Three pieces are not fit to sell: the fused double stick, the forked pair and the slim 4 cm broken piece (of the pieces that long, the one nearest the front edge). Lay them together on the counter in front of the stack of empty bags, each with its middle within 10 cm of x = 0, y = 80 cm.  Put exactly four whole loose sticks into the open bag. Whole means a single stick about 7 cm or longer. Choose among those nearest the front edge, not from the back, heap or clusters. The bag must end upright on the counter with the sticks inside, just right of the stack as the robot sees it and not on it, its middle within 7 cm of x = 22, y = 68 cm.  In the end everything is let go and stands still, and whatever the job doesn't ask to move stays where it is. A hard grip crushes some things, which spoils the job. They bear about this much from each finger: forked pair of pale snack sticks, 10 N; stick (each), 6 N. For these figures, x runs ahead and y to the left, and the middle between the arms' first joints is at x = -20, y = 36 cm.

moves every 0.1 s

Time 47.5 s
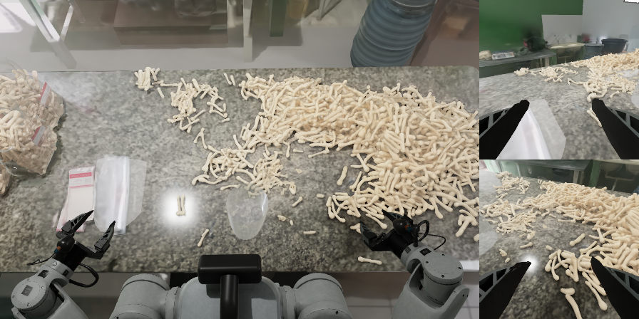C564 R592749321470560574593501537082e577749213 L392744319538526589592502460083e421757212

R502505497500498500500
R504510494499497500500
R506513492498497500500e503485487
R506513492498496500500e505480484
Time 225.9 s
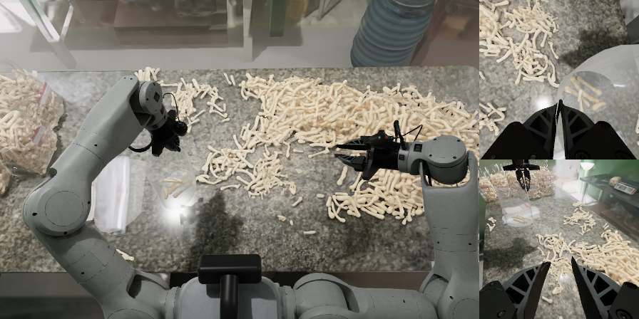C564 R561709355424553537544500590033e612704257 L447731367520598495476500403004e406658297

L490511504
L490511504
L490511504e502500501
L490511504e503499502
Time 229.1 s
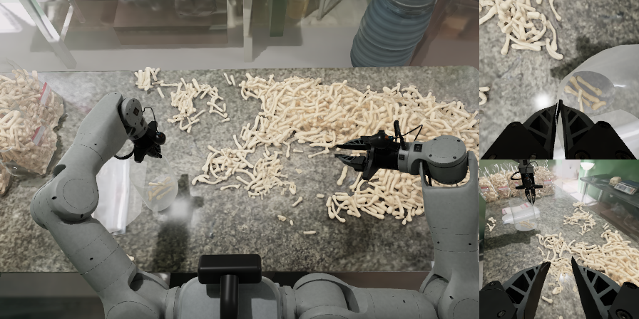C564 R561709355424553537544500590033e612704257 L426758374520598495477500403004e404667304

L500503501
L500504500
L500505500
L500505500
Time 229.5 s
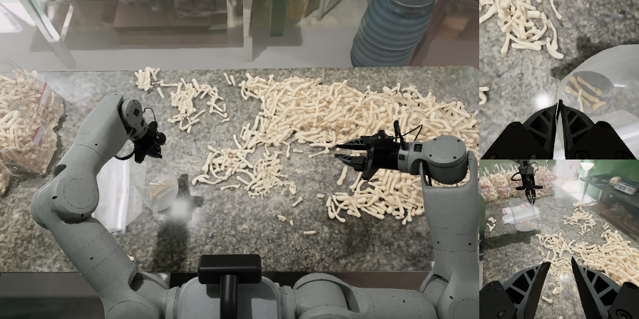C564 R561709355424553537544500590033e612704257 L426759374520598495477500403004e404668304

L500506500
L500506500
L500505500
L500505499
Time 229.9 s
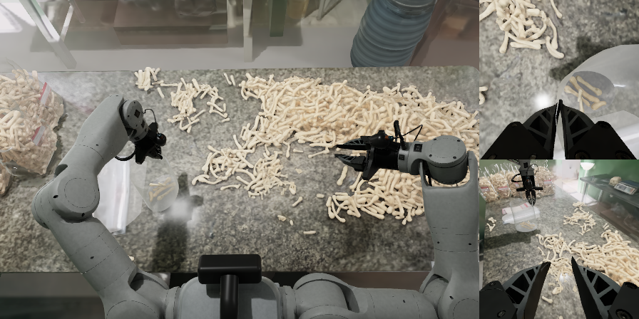C564 R561709355424553537544500590033e612704257 L426761375520598495477500403004e404668304

L500505500
L500503500500499500526
L500502500500499500526
L500501500500500500515
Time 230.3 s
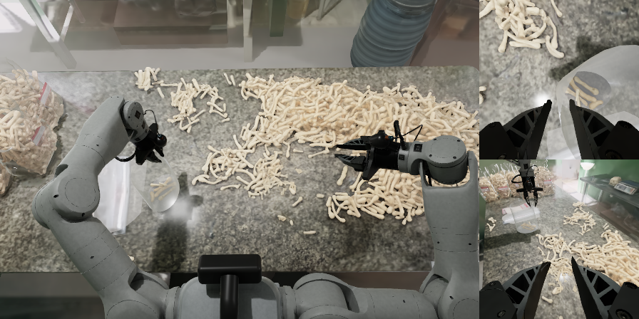C564 R561709355424553537544500590033e612704257 L426761374520598495477500403028e404668304

hold
hold
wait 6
L500485500
L500471500
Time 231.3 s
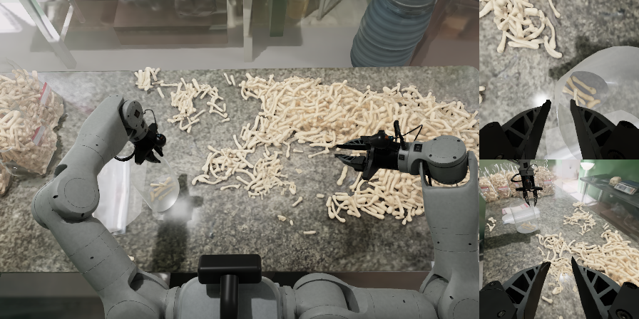C564 R561709355424553537544500590033e612704257 L426759374520598494477499403029e404667304

L511457498500499497500
L521452494500498494500
L534456488499498491500
L542464482498498489500
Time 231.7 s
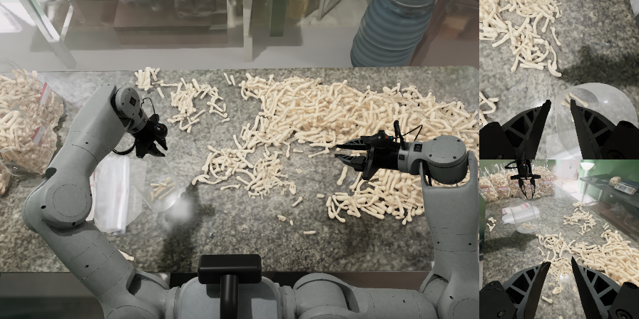C564 R561709355424553537544500590033e612704257 L436742370530595493480499402029e404662299

L532478486499499492500e492495489
L518488492500499495500e494499493
L513493493499499496500
L513493493499499497500
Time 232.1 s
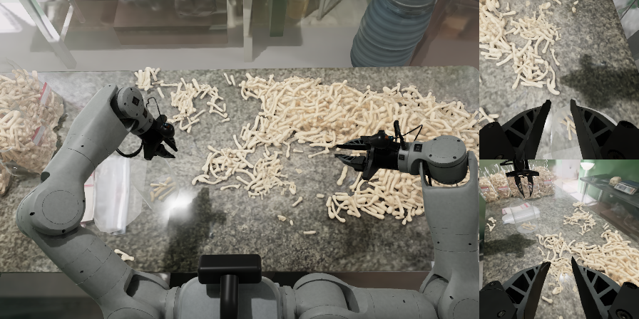C564 R561709355424553537544500590033e612704257 L444737367536593493481500402029e402661296

L513493494500499497500
L514493494500500497500
L514493494499500497500
L513493494499499497500
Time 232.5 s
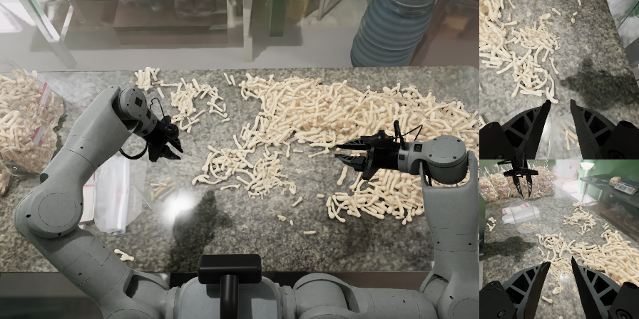C564 R561709355424553537544500590033e612704257 L449735364540591492482500402029e402660295

L513497494500499497500
L514499494
L514501493499499498500
L515501493
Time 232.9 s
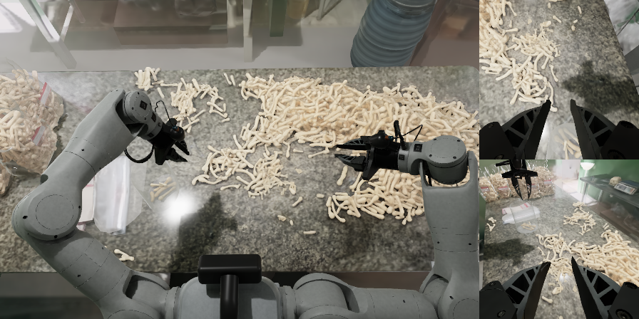C564 R561709355424553537544500590033e612704257 L454735362543590493484500401029e401659294

L515501493500500498500
L515501493500500498500
L514501492499499498500
L513501493
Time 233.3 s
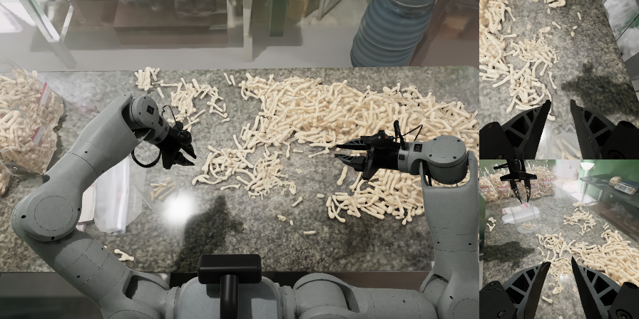C564 R561709355424553537544500590033e612704257 L460736360545589493485500401029e401659294

L513503494500499498500
L513505494
L512505493
L513505493
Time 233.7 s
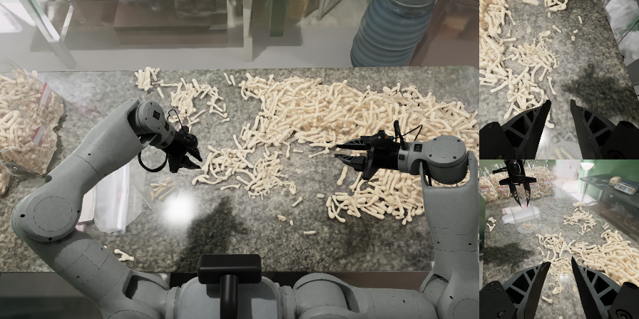C564 R561709355424553537544500590033e612704257 L465738358546588494486501401029e401659294

L513506493499499499500
L513507492
L513507492
L514506493
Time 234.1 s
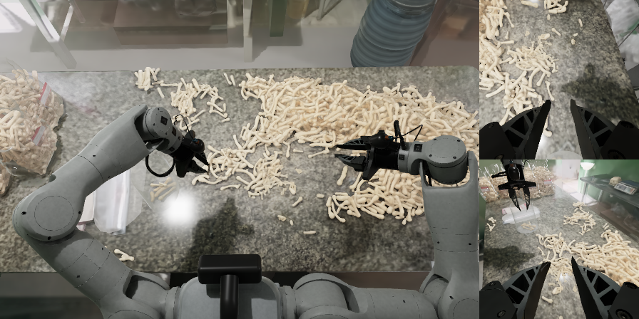C564 R561709355424553537544500590033e612704257 L470741356547588494487500401029e402659294

L513506493499500499500
L513507492e497505502
L513508492500499499500
L513507493
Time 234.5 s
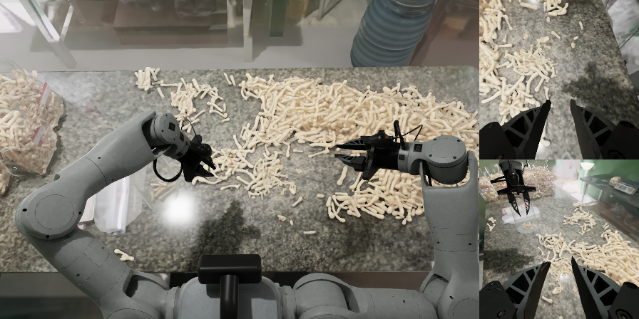C564 R561709355424553537544500590033e612704257 L475744354548588495488501401029e401660295

L512506492
L513507493499499499500
L513507492
L512507492
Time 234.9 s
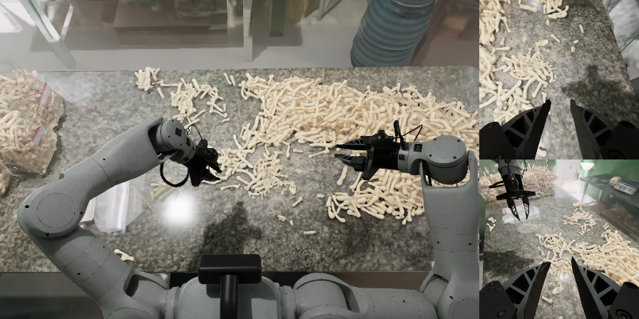C564 R561709355424553537544500590033e612704257 L479747352549587495489501401029e402661296

L513507492
L513507492499500499500
L513507492
L512508492499499500500
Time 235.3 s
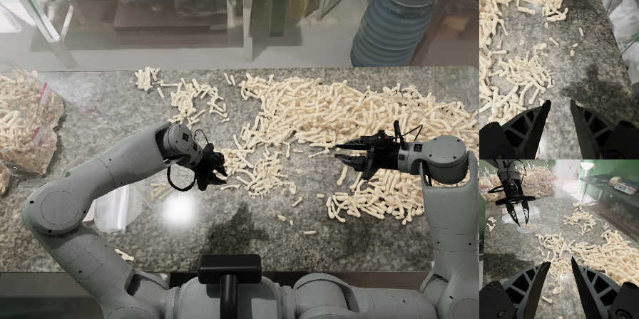C564 R561709355424553537544500590033e612704257 L484749350550586496490501400029e403661298

L513508492e500506505
L513507492499500499500e499507506
L513507492
L512507492
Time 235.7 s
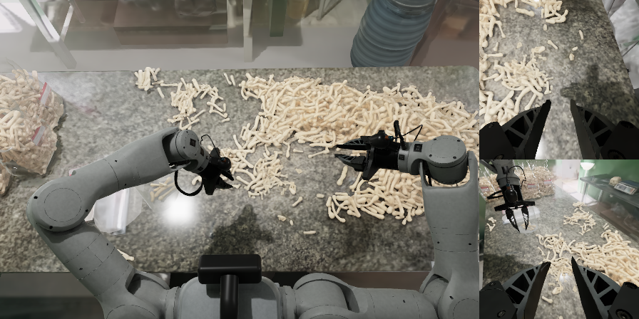C564 R561709355424553537544500590033e612704257 L489752348551586496491501400029e404663300

L512507492499499500500
L513507492
L513507492499500499500
L513507492e501506506
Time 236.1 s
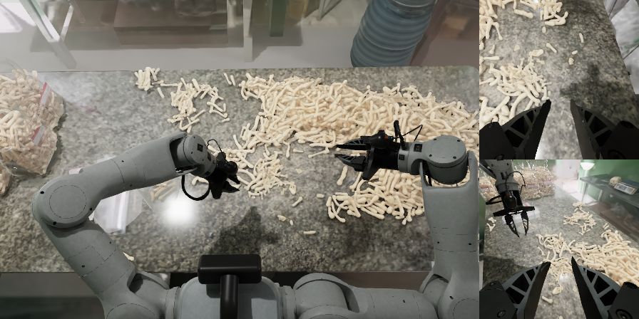C564 R561709355424553537544500590033e612704257 L494755346552586496493500400029e405664302

L512508491
L513508491500500499500
L513507492
L512507491499499500500
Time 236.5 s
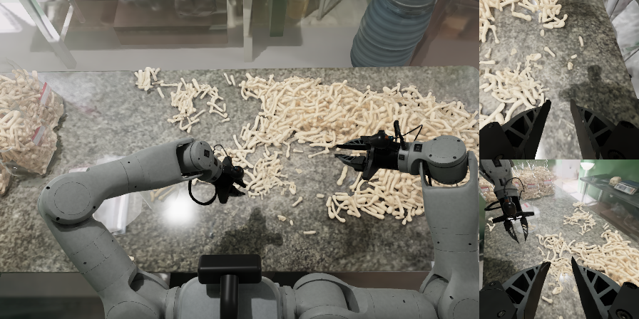C564 R561709355424553537544500590033e612704257 L499758344553585497494501400029e407666304

L512507492
L512508491499500499500
L512508492
L513507491
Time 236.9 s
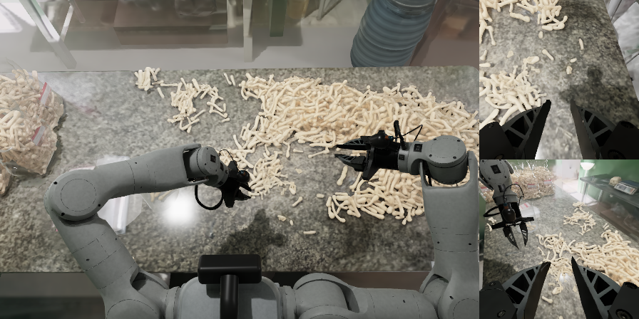C564 R561709355424553537544500590033e612704257 L503761342554584498495501400029e408667307

L513507491499500499500
L512507491e502509507
L512508491e503510508
L513507492499499499500
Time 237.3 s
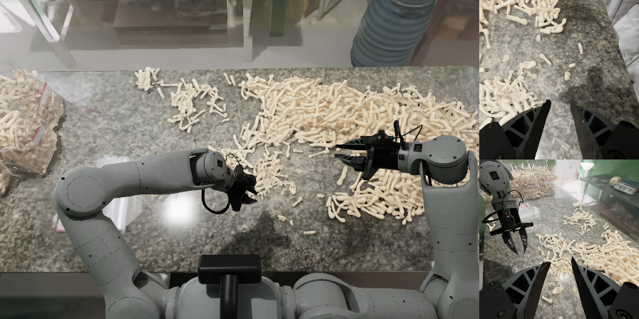C564 R561709355424553537544500590033e612704257 L508763340554584498495501400029e410670309

L513508491
L512508491
L512507491
L512507491499500500500
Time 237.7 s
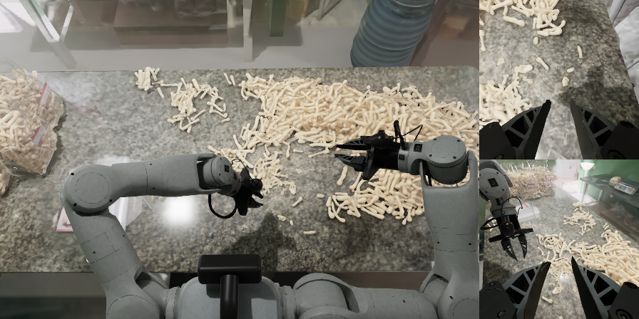C564 R561709355424553537544500590033e612704257 L513766338555583499497500400029e413672312

L512507491499499499500
L512508491
L513508491
L513507491
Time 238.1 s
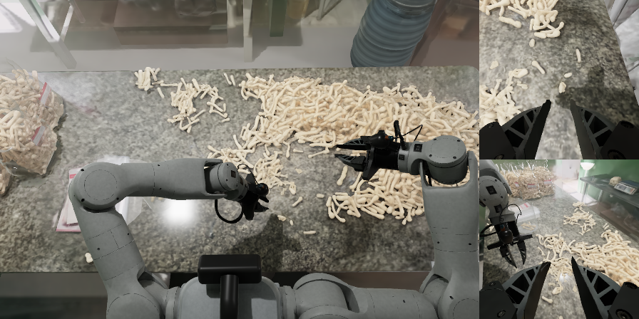C564 R561709355424553537544500590033e612704257 L518769335556583499498500400029e416674314

L513506493500500499500e504511507
L513506493e504512507
L512508492499499499500
L512508492
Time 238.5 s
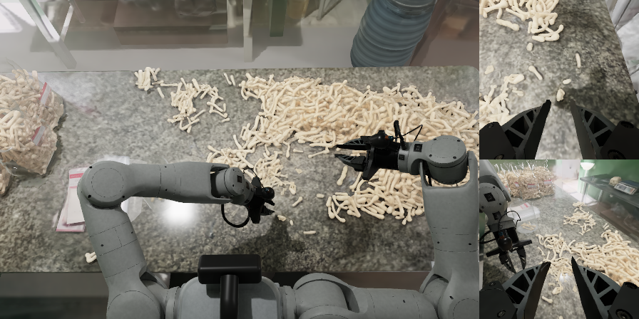C564 R561709355424553537544500590033e612704257 L523772333557582500499501400030e419678317

L512507491
L513507492
L513507492499499499500
L513507492
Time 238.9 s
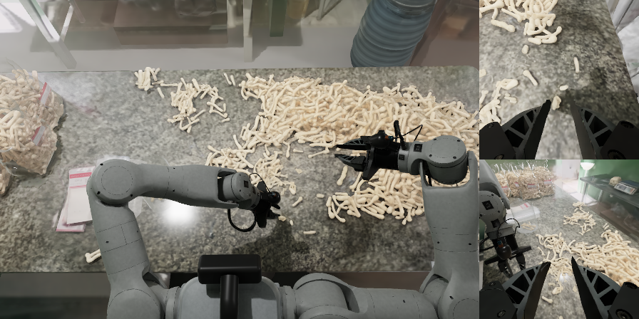C564 R561709355424553537544500590033e612704257 L528775331557582500500500400030e422680319

L512507492
L513506493500500499500
L513506493e506512505
L513507492e507513505
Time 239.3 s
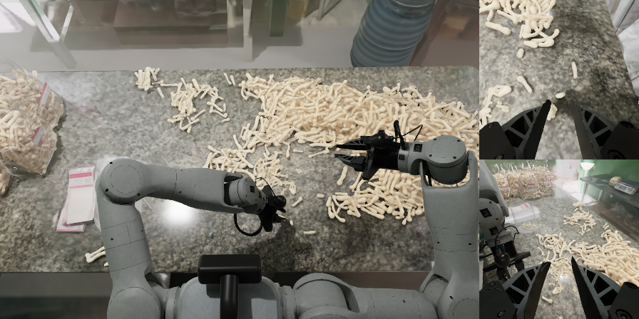C564 R561709355424553537544500590033e612704257 L533777329558581501501501400030e426684321

L512508492499499499500
L512507492
L513507491
L513506492
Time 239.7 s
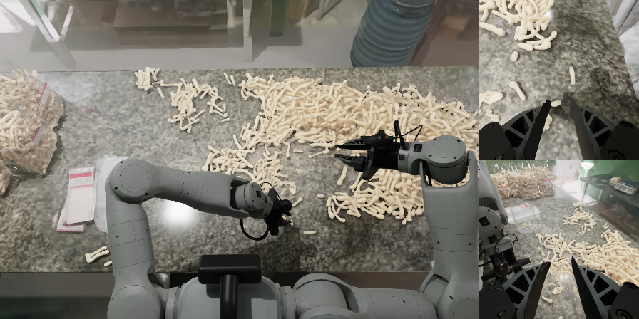C564 R561709355424553537544500590033e612704257 L537781327559581501502500400030e430688323

L513507492499500499500
L513506493
L512507492500499499500
L512506493
